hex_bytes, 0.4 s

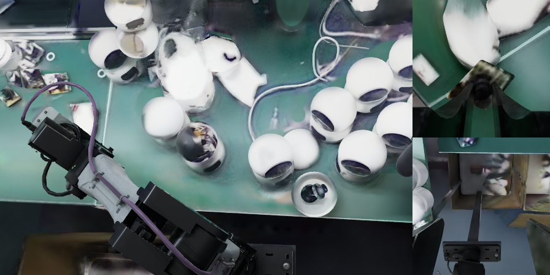R 617 749 254, 3 87 48, 100 0 -6, 87. L -428 1000 223, -47 80 37, 63 1 78, 19. Camera 1060, -18 95 24, 98 18 0

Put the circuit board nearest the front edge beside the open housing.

8008008008008008000006548AC67B7D1851815FFF
